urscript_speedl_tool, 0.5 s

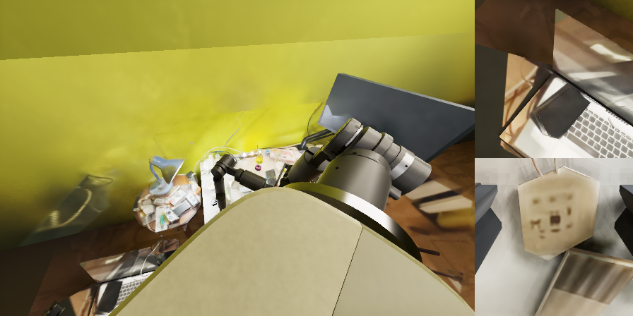R -78 859 420, 0 100 0, -20 0 98, 56. L -674 778 -7, -56 68 48, 66 0 75, 78. Base. Head -49 46. Camera 876, 0 72 70, 100 0 0

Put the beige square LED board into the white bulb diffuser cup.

speedl(in_tool([0.001, 0.001, 0.006, 0.00, 0.00, -0.01]), a=5) # right
rq_move(67) # right
speedl(in_tool([0.000, 0.000, 0.000, 0.00, 0.00, 0.00]), a=5) # left
rq_move(0) # left
set_base([0.000, 0.000, 0.000])
set_head([0.00, 0.00])
